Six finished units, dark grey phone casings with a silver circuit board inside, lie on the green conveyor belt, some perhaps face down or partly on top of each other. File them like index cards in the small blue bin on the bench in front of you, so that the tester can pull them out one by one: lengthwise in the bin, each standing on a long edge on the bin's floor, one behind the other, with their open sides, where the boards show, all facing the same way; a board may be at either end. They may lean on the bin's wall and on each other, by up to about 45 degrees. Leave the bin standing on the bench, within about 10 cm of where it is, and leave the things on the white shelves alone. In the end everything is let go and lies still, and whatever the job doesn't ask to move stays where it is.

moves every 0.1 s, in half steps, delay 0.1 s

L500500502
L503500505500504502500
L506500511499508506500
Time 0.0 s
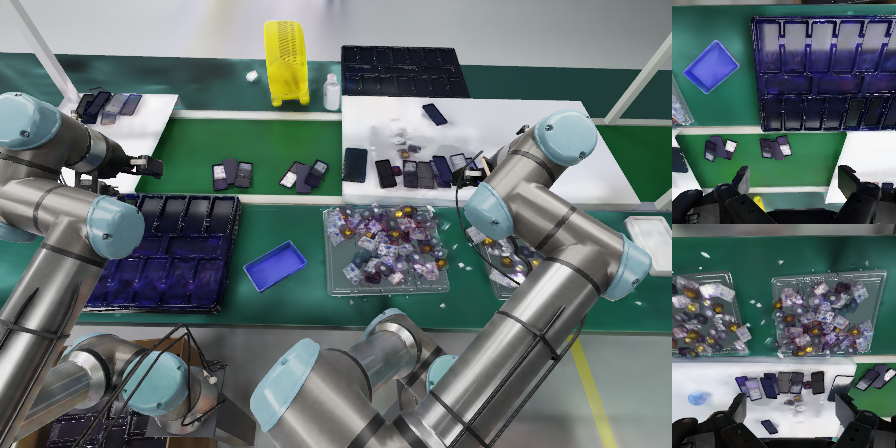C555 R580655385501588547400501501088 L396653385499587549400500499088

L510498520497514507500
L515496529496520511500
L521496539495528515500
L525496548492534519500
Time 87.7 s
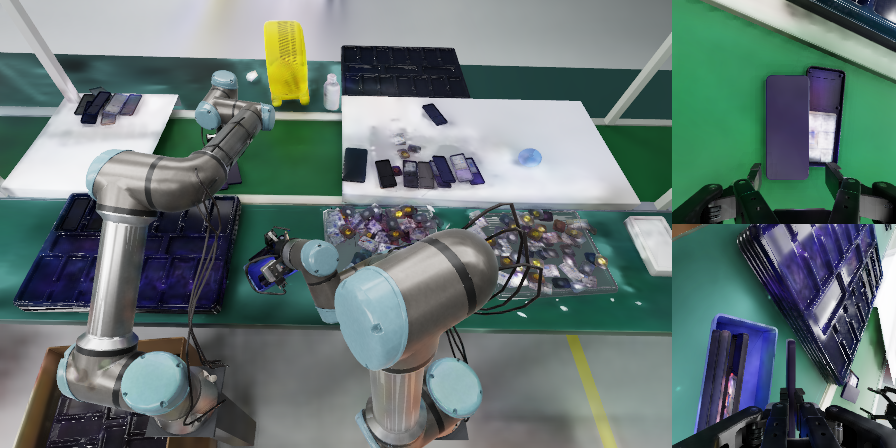C555 R456733387452574547447433552009 L404751494483598494407482467067

R503498494462496454492
R505498495462496454492
R505496495460496452492
R505496495460496452492
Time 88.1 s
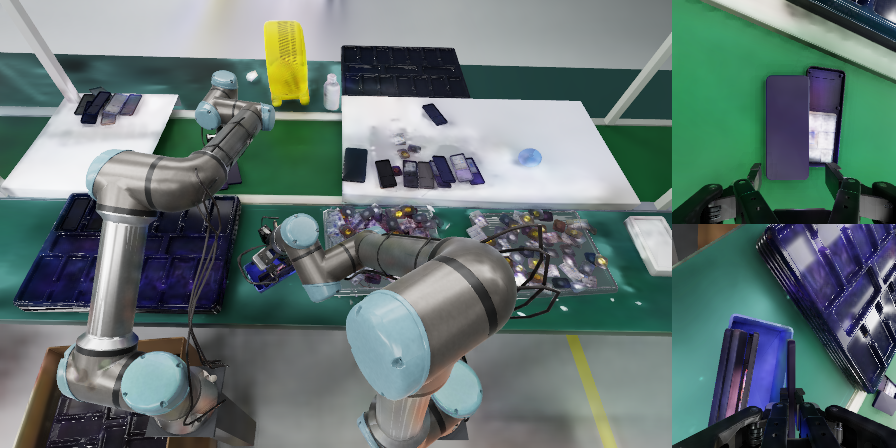C555 R457733387467588534435453560009 L404751494484598494407482467067

R505496493460496452492
R505498495478456455492
R503498494494416458492
R503498496507378465492
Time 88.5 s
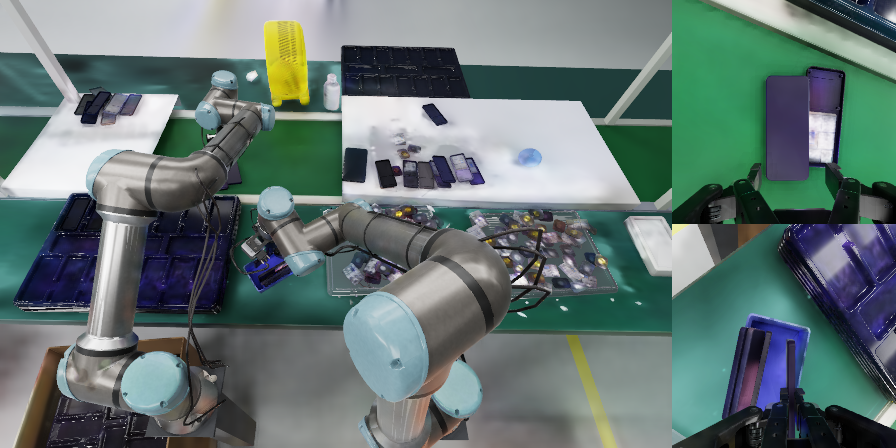C555 R457733387484597519424476561009 L404751494484598494407482467067

R500498498514354468492
R500500498518340471492
R500500500519334473492
R500500500519332473492
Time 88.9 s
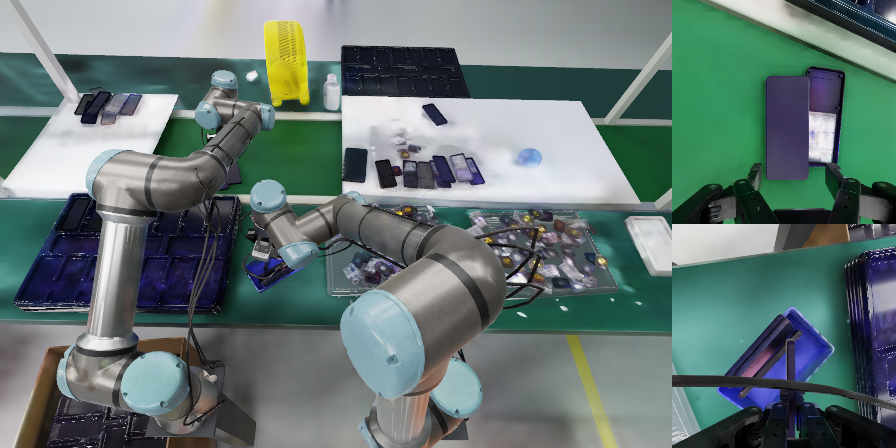C555 R457733386488598515401487509009 L404751494484598494407482467067

R500500500519330473492
R500500500519328473492
R500500500519328473492
R500500500520326471492
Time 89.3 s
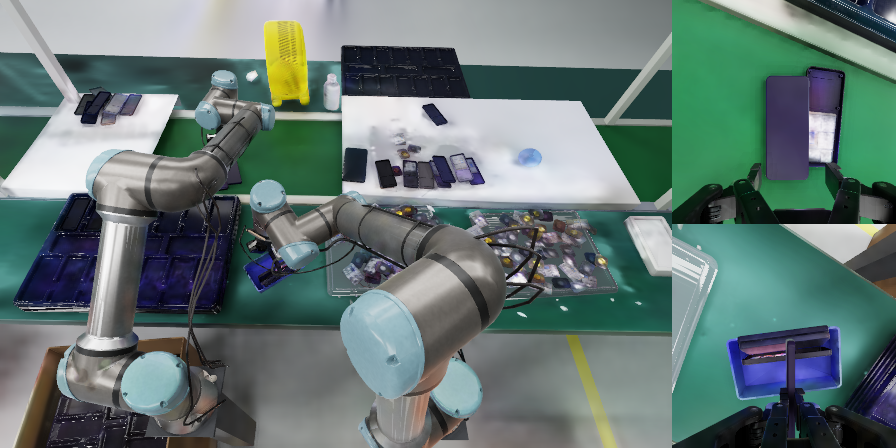C555 R457733386488598515418499443009 L404751494484598494407482467067

R500500500520324471492
R500500500520324471492
R500500500522322472492
R500500500519332473492
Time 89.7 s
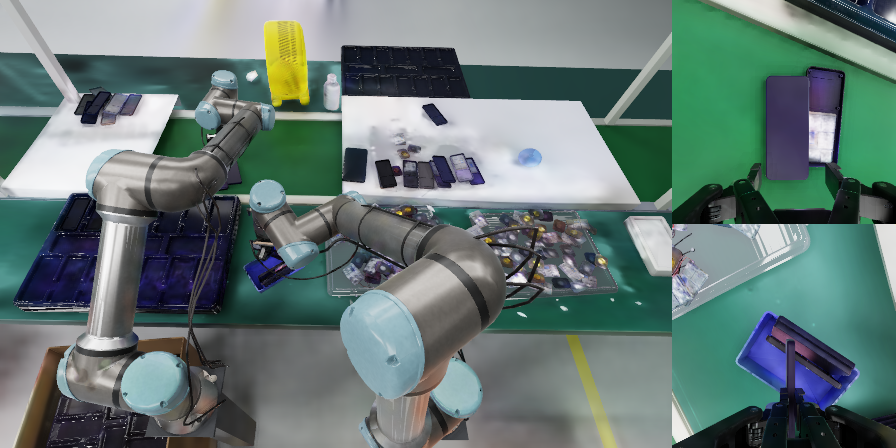C555 R457733387489598515474512404009 L404751494484598494407482467067

R500500498519344475492
R500500498514372480492
R500502498511400484492
R500500498508434491492
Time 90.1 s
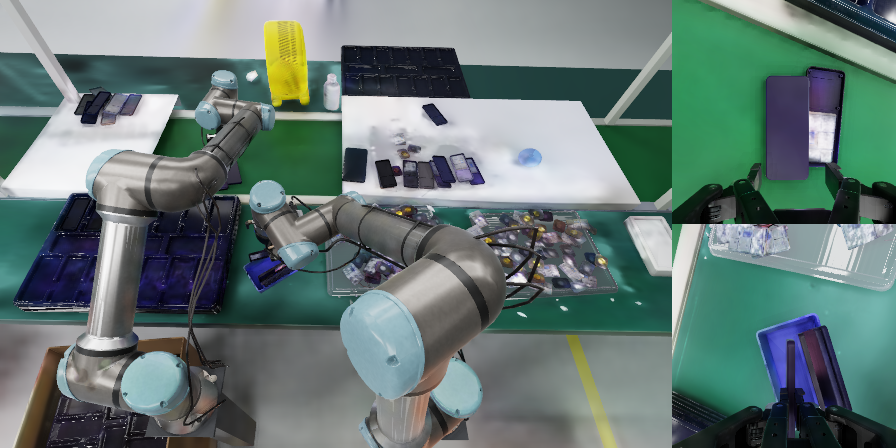C555 R457733387489598515538519409009 L404751494484598494407482467067

R500500498505460495492
R500500498503478496492
R500498500500490498492
hold
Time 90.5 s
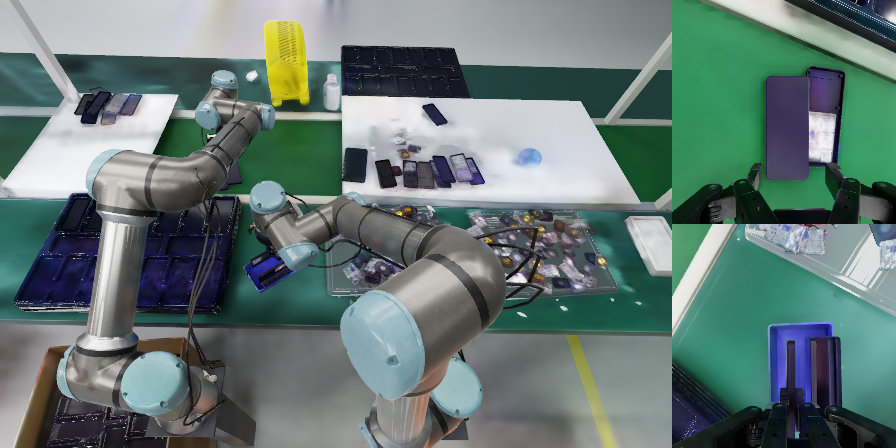C555 R457733386489598515557519420009 L404751494484598494407482467067

hold
hold
hold
hold
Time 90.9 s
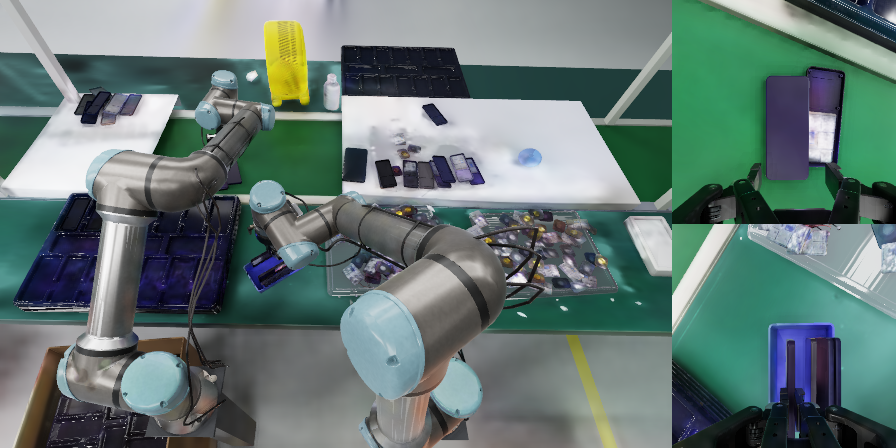C555 R457733386489598515559519421009 L404751494484598494407482467067

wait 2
R505512497 L500510500
R508522491500498500492 L500518498
R508524491 L500520498
R508522491 L500530498
R505516493 L502538498
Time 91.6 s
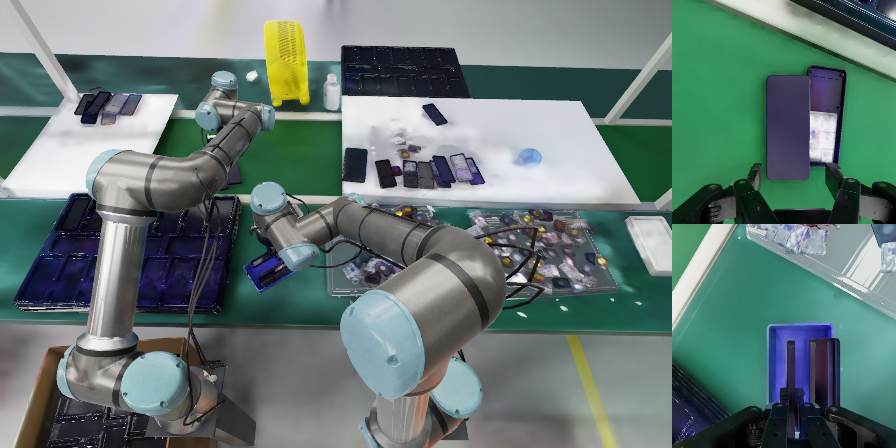C555 R458734386489598515559519421009 L404752494484598494407483467067

R503522496 L502536498
R503532496 L502532498
R500542498 L500526498
R500544498 L500522498
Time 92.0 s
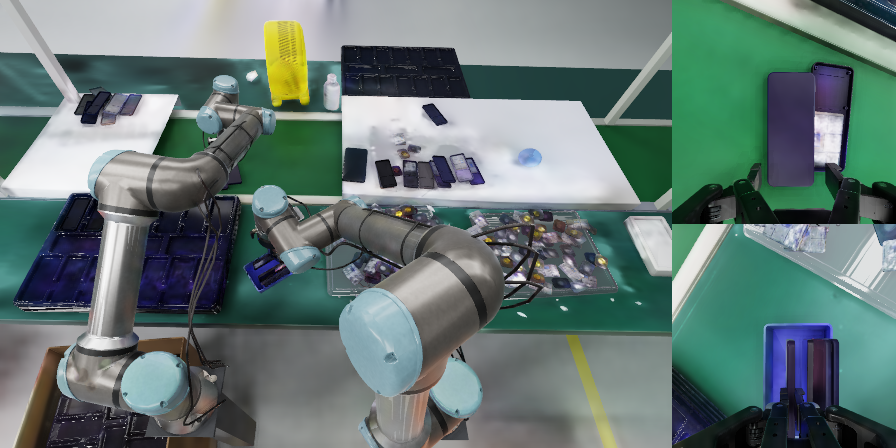C555 R458736385489598515559519422009 L404755494484598494407483467067

R500548498 L498518498
R500550498 L498516498
R500546498 L498514498
R503540496 L498512498
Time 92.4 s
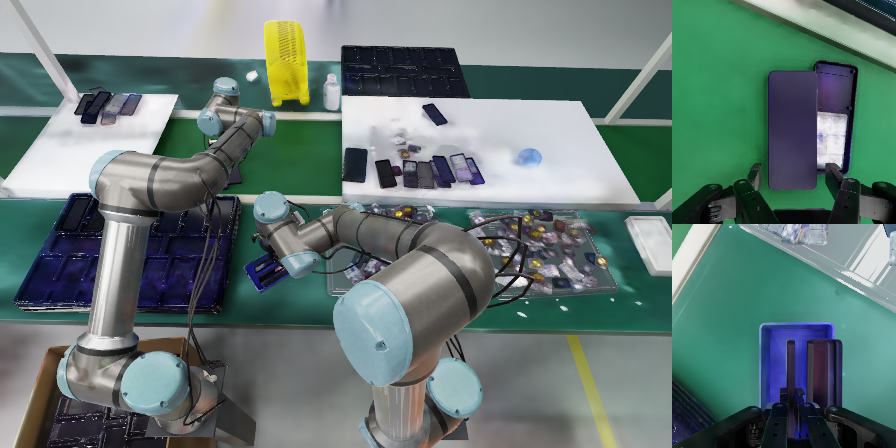C555 R458741386489598515559519422009 L404757494484598494407483467067

R503534494 L498510498
R505526493 L498508498
R506522491 L498506498
R506518491 L498504498500502502468
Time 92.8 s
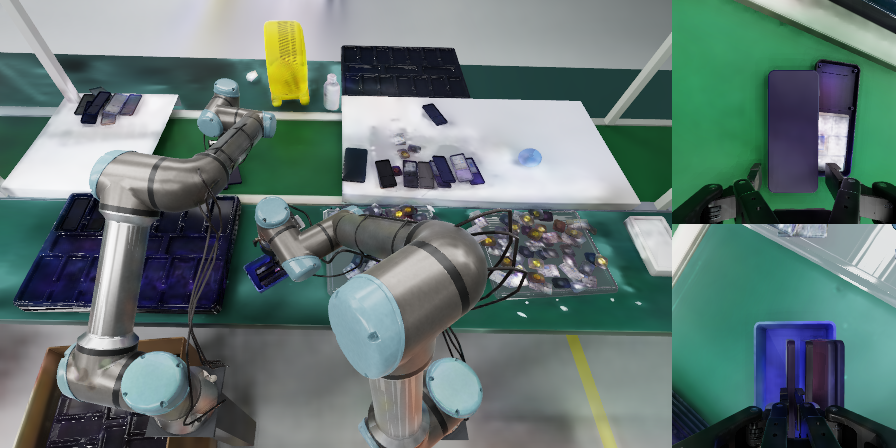C555 R459745385489598515559519422009 L404758494484598494407483467067

R505514493 L500502500500502500468
R503510494500500500514 L500502500500502500468
R503508496500500500505
R501506496500500500505 L500498500500500500483
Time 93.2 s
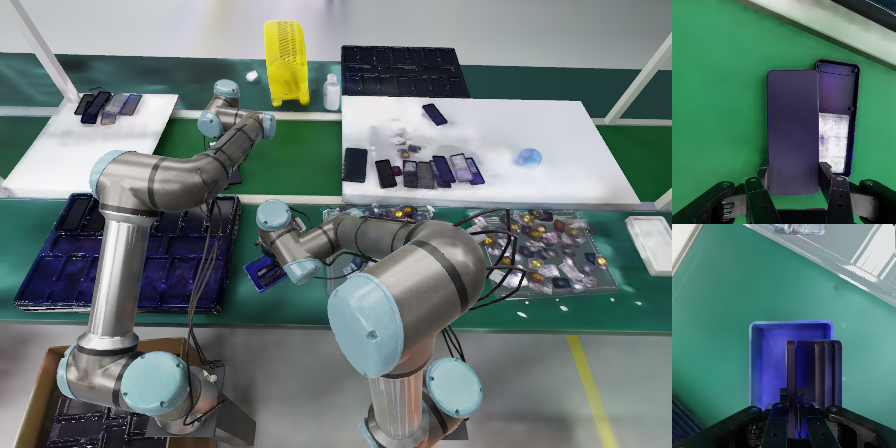C555 R459747385489598515559519422009 L404758494483598494407482467052

R500506498500500500505 L500498500500500500483
R503500494 L500494500500500500483
R506494491500500500495 L500488500
R510478488 L500472500
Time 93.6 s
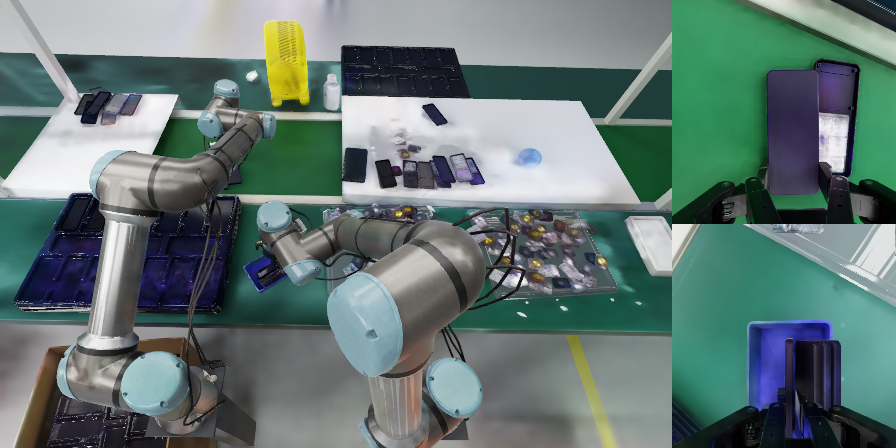C555 R459747384489598515559519422014 L404758494483598494407482468052

R511464484 L500454500
R508452491512496510500 L502438502500508492490
R500444498523494521500 L504426503497518483490
R495442507533490529513 L504424503496526477490
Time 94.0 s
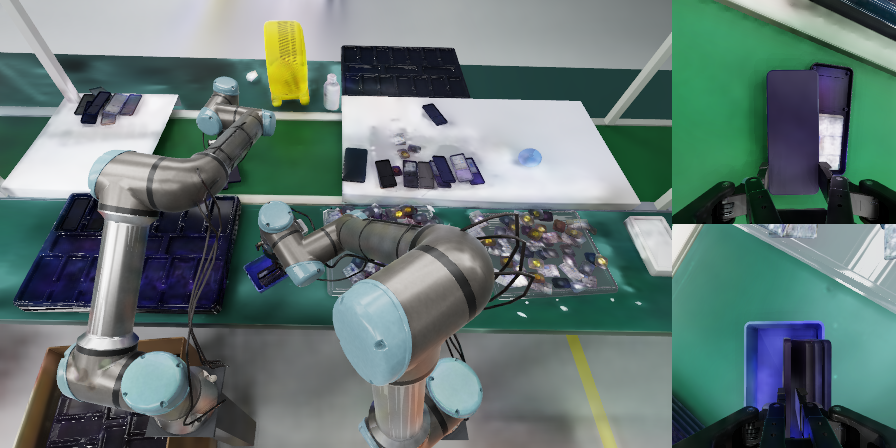C555 R460744383488598516559520422014 L404755493484598493407483469052

R491440513540488536513 L504424503495530473490
R489440514543488539513 L504426503494534468490
R489442514545486539513 L504430503494534468490
R489444514545486539507 L502434500494536466490
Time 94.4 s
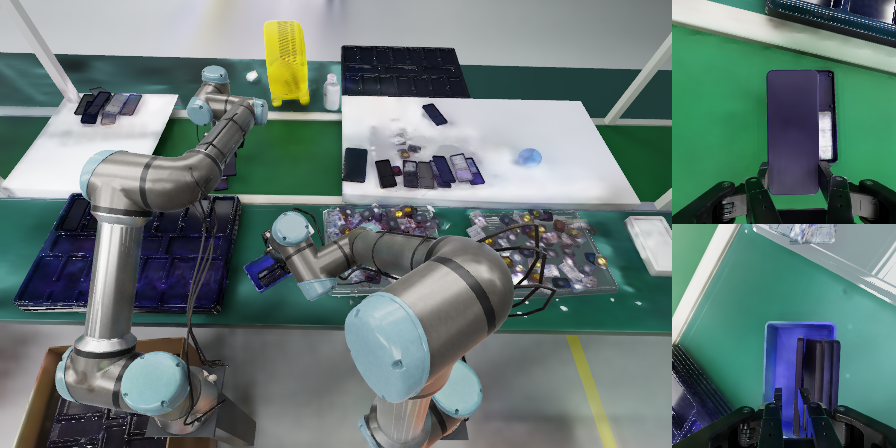C555 R460738384474592530558540429023 L405747493494599492402492481052

R490448512547486540500 L502438500494536466490
R491450513547486540500 L502444500494536466490
R492454511547486542500 L502450500492536466490
R495466507535490531500 L502462500495526475490
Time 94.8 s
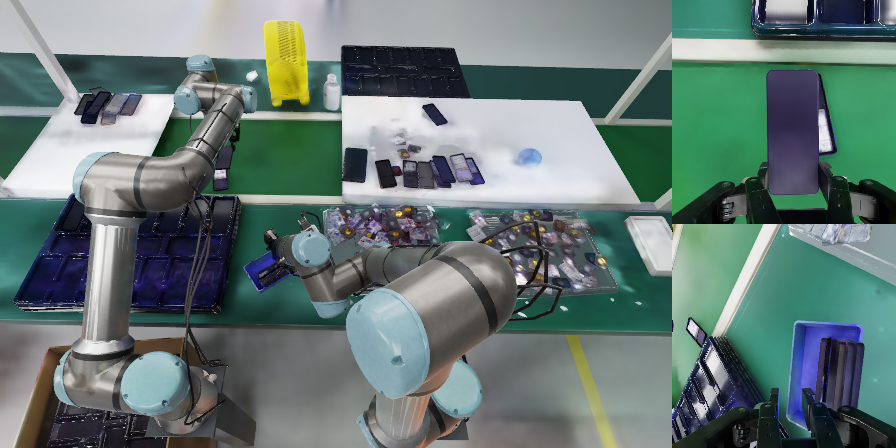C555 R458732385457579544553562442027 L405740493506599489400506496052

R497476506524494521500 L502474500497518483490
R500486502514496511500 L502484500498510489490
R500492502507498505500 L500490500499506496490
R500496502 L500494500
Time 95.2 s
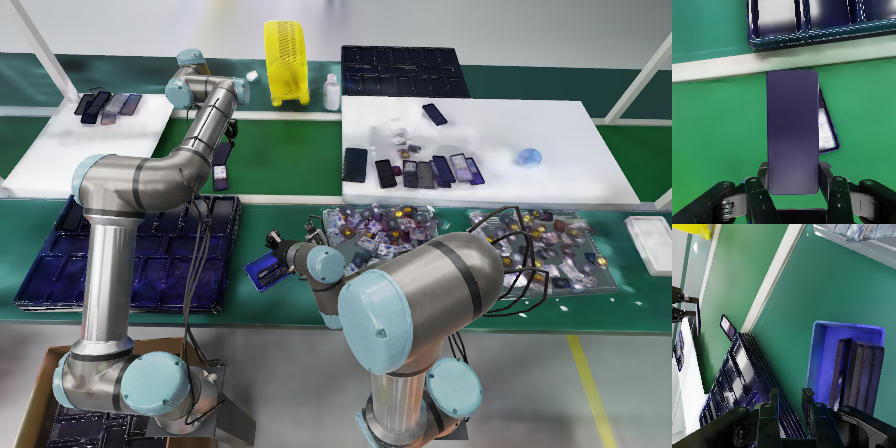C555 R458729386448568552548573452027 L405736493514598487401514505052

L500496500
hold
hold
hold
